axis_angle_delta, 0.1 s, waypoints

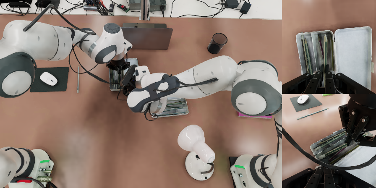R 422 116 36, 30 61 -74, 91 -43 1, 1. L 520 147 33, -1 1 -100, 4 -100 -1, 6. Camera -23 14 965, 39 0 -92, 3 -100 1

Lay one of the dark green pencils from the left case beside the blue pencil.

right position: -0.5 -0.5 -0.4; rotation: -0.49 0.75 0.44 1.3; gripper: 0.0
left position: 0.0 0.0 0.6; rotation: -0.79 -0.07 0.61 0.6; gripper: 0.0
